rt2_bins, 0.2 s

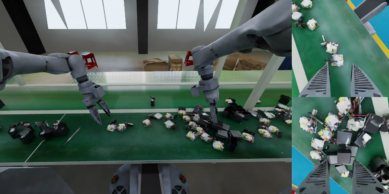R 268 -380 107, -21 -37 -91, 87 -50 0, 75. L 281 266 83, -16 -31 -94, -89 45 0, 68. Base. Camera -236 22 570, 84 0 -55, 0 -100 0

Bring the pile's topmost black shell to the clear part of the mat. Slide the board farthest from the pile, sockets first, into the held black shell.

0 137 124 119 122 121 127 94 133 128 115 129 128 130 110 128 128 128
